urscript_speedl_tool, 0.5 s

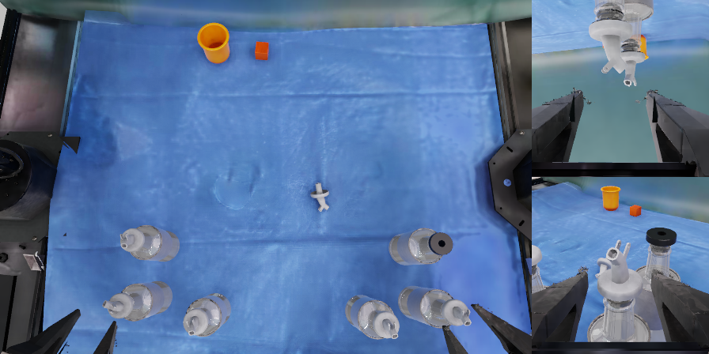R 236 515 -67, -55 0 84, 84 0 55, 42. L -224 467 -67, 24 61 75, -95 -2 32, 42. Camera 680, -3 97 24, 100 4 0

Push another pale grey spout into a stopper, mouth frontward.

speedl(in_tool([0.000, 0.000, 0.000, 0.00, 0.00, 0.00]), a=5) # right
rq_move(96) # right
speedl(in_tool([-0.030, -0.001, -0.006, 0.00, 0.71, -0.01]), a=5) # left
rq_move(97) # left
